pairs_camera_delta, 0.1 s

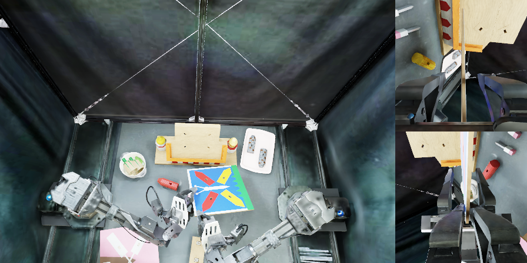R 4 292 960, -30 -52 80, 0 84 54, 4. L -11 243 1043, 42 -49 76, 0 -84 -54, 43. Camera 1244, 3 -43 -90

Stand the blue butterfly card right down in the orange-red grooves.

R: position x=+0 y=-2 z=-1 rotation rx=+0.1 ry=-0.2 rz=+0.1 grip=-4 | L: position x=-3 y=-1 z=+6 rotation rx=+0.4 ry=-1.0 rz=-0.4 grip=+1
